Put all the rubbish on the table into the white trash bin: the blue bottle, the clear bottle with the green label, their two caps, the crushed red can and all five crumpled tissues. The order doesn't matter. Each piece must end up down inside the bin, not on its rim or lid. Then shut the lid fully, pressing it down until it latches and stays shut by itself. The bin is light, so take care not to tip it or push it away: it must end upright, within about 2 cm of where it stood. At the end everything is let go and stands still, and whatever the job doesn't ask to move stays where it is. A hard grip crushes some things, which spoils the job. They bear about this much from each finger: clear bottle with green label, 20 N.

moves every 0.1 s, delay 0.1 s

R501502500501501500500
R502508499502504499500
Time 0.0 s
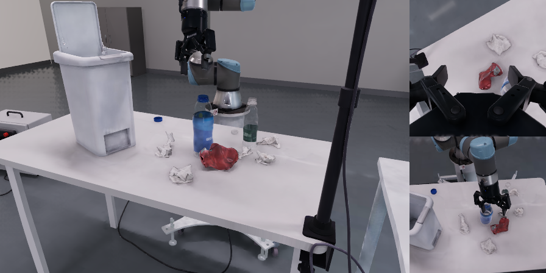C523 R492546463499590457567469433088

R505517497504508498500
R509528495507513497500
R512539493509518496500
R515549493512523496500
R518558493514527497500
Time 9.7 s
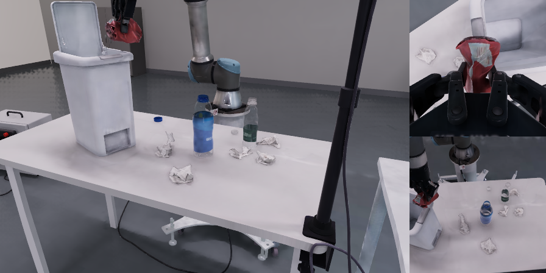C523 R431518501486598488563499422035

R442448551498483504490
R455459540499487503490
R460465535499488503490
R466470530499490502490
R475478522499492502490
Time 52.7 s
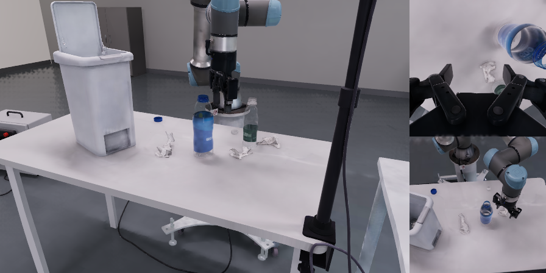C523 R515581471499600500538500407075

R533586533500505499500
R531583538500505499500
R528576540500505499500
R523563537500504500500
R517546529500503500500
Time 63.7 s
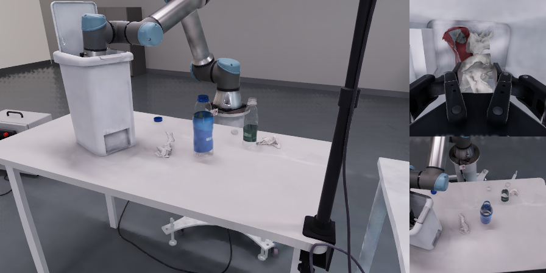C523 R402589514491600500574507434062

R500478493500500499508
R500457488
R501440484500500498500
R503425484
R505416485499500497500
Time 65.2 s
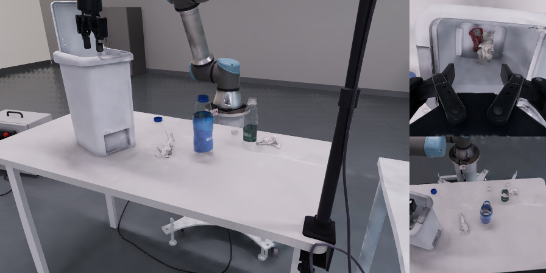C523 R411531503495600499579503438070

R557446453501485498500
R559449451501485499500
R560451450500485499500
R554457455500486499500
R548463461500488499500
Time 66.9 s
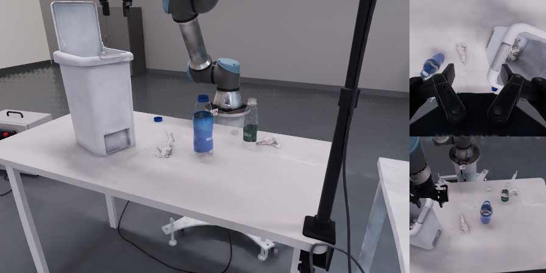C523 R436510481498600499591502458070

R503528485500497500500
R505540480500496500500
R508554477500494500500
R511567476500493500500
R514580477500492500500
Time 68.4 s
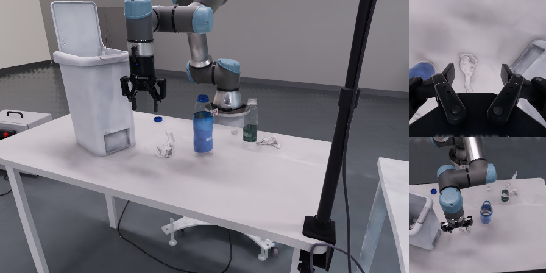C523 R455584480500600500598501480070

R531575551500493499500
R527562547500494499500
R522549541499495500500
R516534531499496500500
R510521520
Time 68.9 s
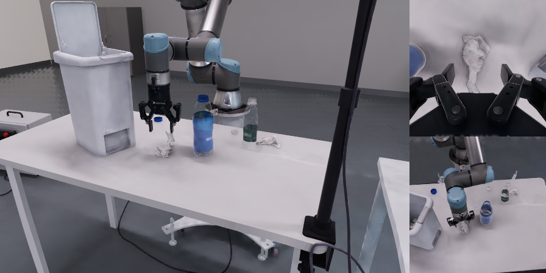C523 R463605494500600500599500487070

R506511512
R503505506
R501501503
hold
hold
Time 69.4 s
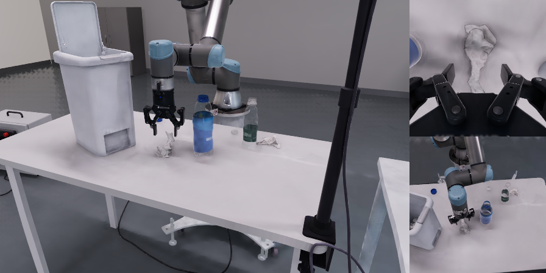C523 R465608496500600500599500488070

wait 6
R500507500
R500513500
R500518500
R500524500
R500520500
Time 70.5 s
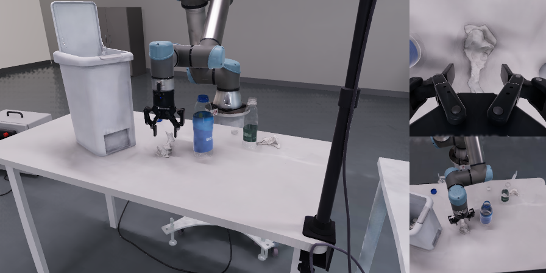C523 R464610496500600499599500488070

R500521500
R500522501
R500523501
R500525501
R500521501
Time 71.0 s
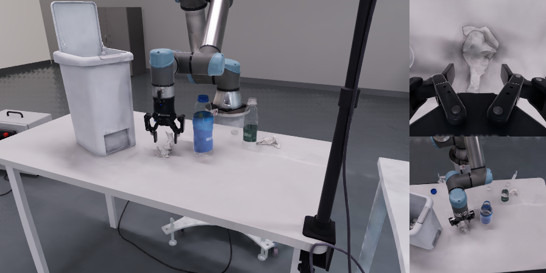C523 R464616496500600499599500488070

R500517501
R500513501
R500510501501500500460
R500507501501500500460
R500505501501500500460
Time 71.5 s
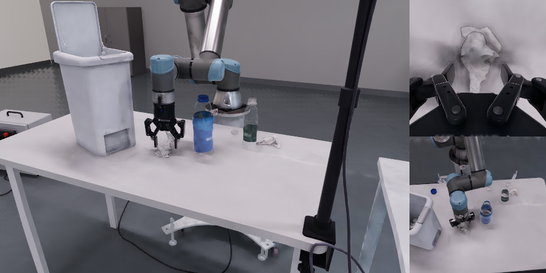C523 R464620496500600500599500488070

R501504501
R501503500500500500460
R501502500500500500471
R501502500500500500480
R501501500500500500480
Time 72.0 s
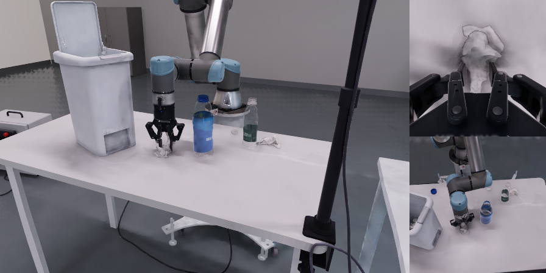C523 R464620496500600500599500488036

R501494501500500500480
R501486501
R502469502501501500490
R502453502500502499490
R503433503500506499490
R504418504501509499490
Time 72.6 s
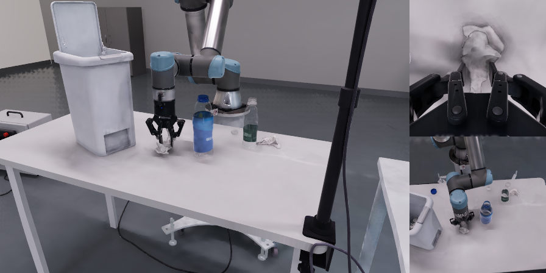C523 R465613497500600501599500487036

R504408506501512499490
R503426505501510499490
R502422506501511499490
R501420507501511498490
R500411508501513498490
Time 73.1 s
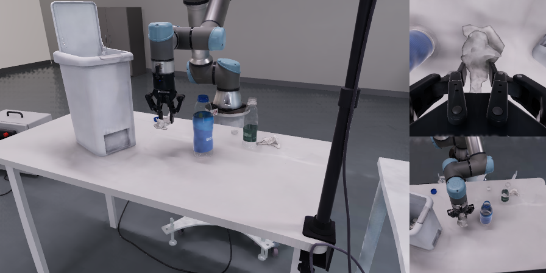C523 R466590498502600502597499476036

R499428507501510498490
R497424508501511499490
R495420510501512499490
R492412512502513499490
R493429510501511499490
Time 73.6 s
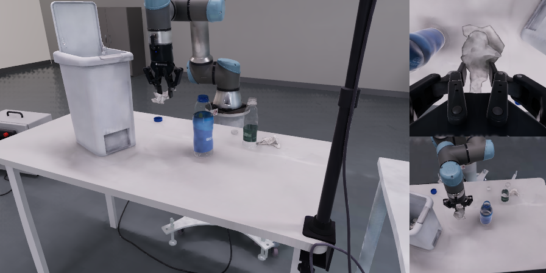C523 R465567501503600504594498465036

R491425512501511498490
R486423514501512498490
R480416517501513498490
R483432514501510499490
R474432518501511499490
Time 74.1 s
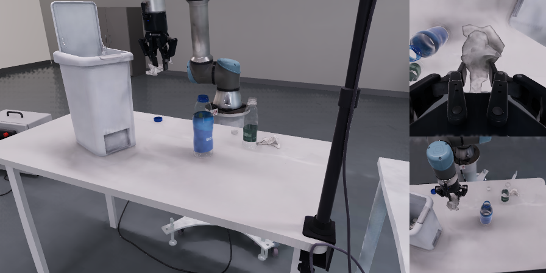C523 R461545504506600505589497454036

R466433522501512499490
R452435527502513498490
R440437532502514498490
R451453526502511498490
R446455528502511499490
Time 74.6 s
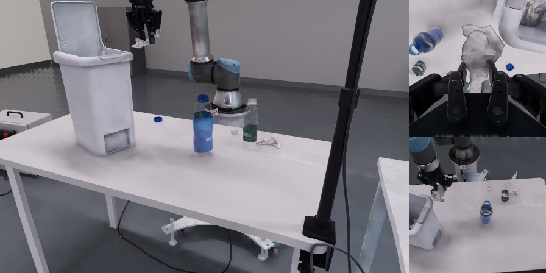C523 R448526511508600506582497443036

R442456530502512499490
R435452533502513498490
R448462527501510499490
R444460529501511499490
R450464526501510499490
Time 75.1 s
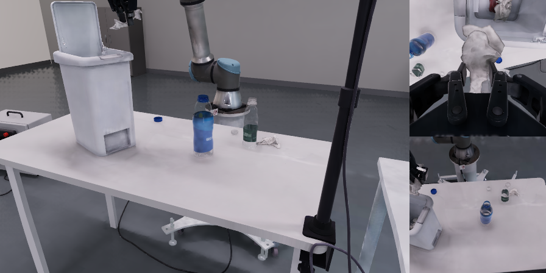C523 R432514519510599507575497434036

R452465525501510499490
R464474519501507499490
R476482513500505499490
R487490508
R494494505
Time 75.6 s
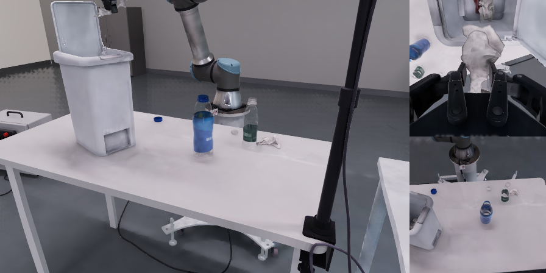C523 R420506524511599507569497428036

R497497503
R499498502
R500498501
hold
hold
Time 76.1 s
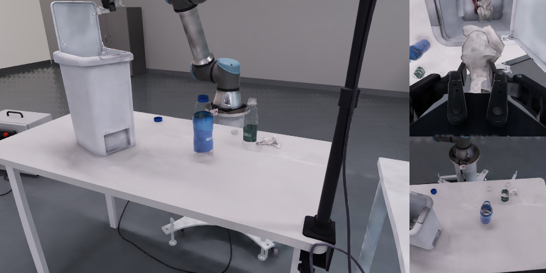C523 R420505525512599506569497427036

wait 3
R498504498
R494515493500499501490
R487531485
R479551478500499503490
R473571472500499504490
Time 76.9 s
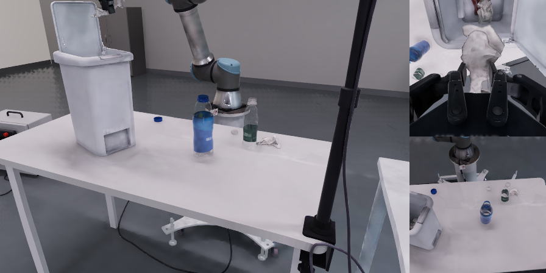C523 R418509523511599506569497428036

R469591468500499504490
R468608468500499505490
R470620472500499505490
R474628479500499506490
R482600487500499504490
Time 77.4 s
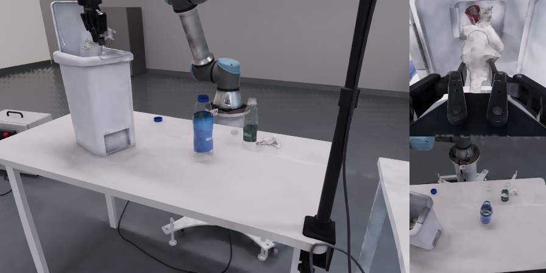C523 R408539513506600506570500428036

R486600493500499504490
R491598499500499504490
R494600503500499504490
R497595507500499504490
R499583510500500504490
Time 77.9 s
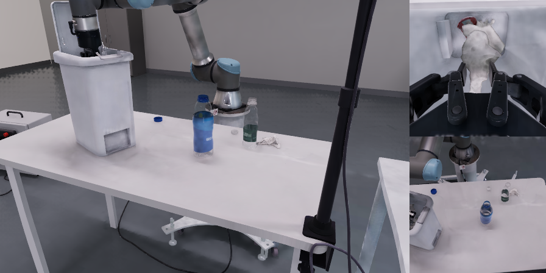C523 R405569512502600506570503429036

R501563509
R501541507
R501524505
R500513503
R500507501
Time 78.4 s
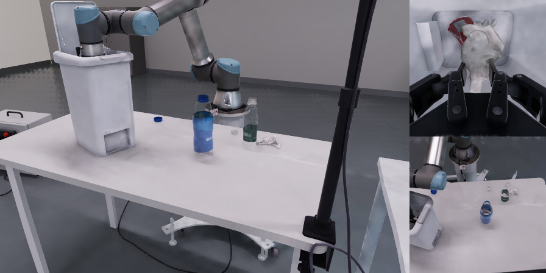C523 R405584514499600506570505429036

R500504501
R500502500
hold
hold
hold
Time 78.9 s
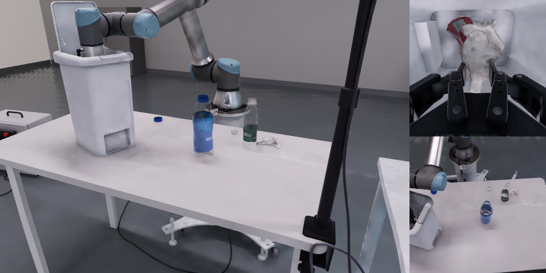C523 R405585514499600506570505429036

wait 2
R500499500500499500528
R500499500500499500528
R500498500500499500528
R500497500500500500528
R499487498500500499524
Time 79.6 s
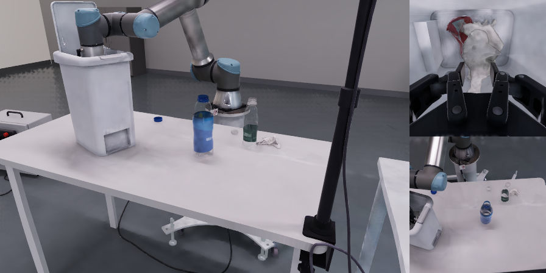C523 R405584514499600506571505429054

R499477496500500499510
R499455493500501498500
R500437491500501497500
R502421492500501497500
R504411494500501496500
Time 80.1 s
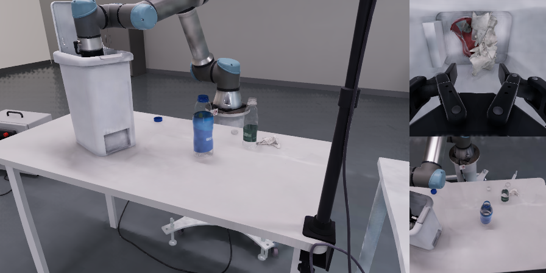C523 R405574512501600507570504429064

R504429497
R505427500
R506424503
R513418500499502499500
R520413496499504499500
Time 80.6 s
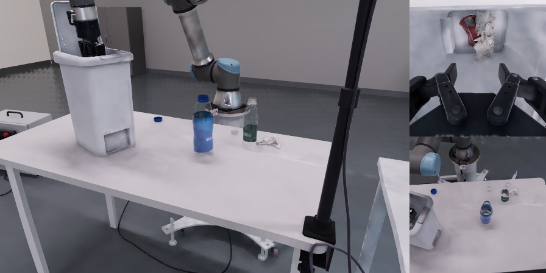C523 R406551512504600507570502429064

R518432496499504500500
R530438488499507500500
R540442481499509501500
R552444473499511501500
R560444467499512501500
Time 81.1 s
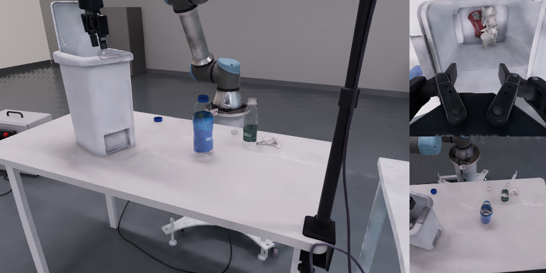C523 R415531508504600506565502424064

R549458473500510501500
R552458471500510501500
R554458469499511501500
R560456465499512501500
R565453462499513501500
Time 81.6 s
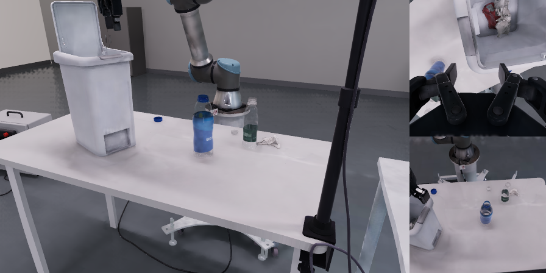C523 R431517499504600505557502418064

R561457465499512500500
R555461469500510500500
R539473478500507500500
R525483486500505500500
R514491493
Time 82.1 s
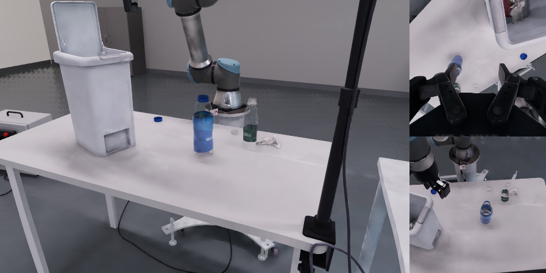C523 R447505490504600504548502412064

R507496496
R503499498
hold
hold
hold
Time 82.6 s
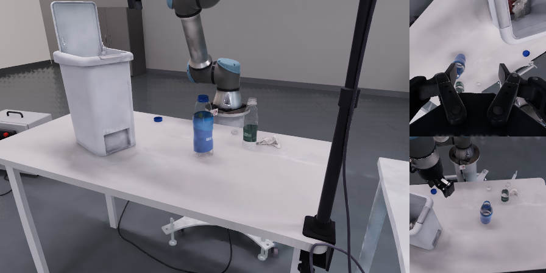C523 R449504489504600504546502411064

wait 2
R502502498
R507507492
R517514484500502501500
R529524473500504501500
R543534464500507501500
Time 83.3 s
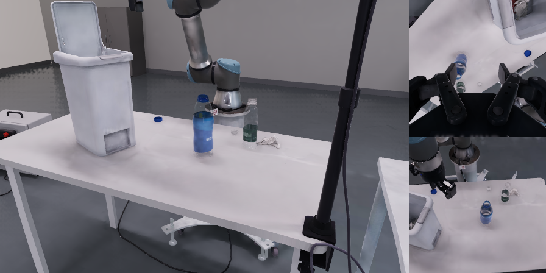C523 R451507486504600504546502411064

R557544456500509502500
R572556451500511502500
R586567450499512502500
R599577453499513502500
R580562466499510502500
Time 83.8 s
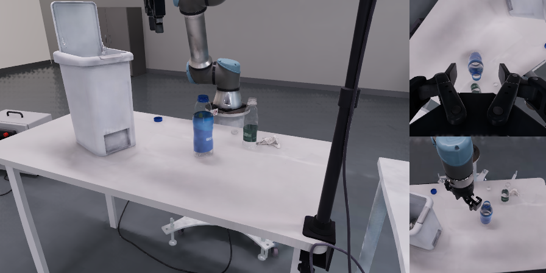C523 R471523472502600504536503407064

R589568473499511502500
R597575481499512502500
R611588489499514502500
R590571494499512501500
R597578504499513501500
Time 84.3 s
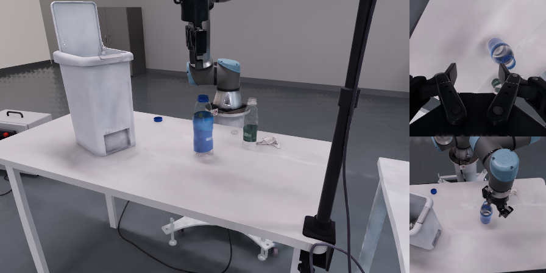C523 R501546464501600503524503403064

R600582516499513501500
R580565516499510501500
R586573527499512501500
R588577538499512501500
R592585550499514501500
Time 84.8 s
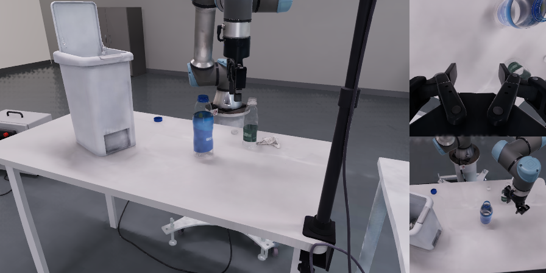C523 R527569469500600502512502401064

R572567543499511501500
R569567552499511500500
R563565558499511500500
R560566565499512500500
R555564569499512500500
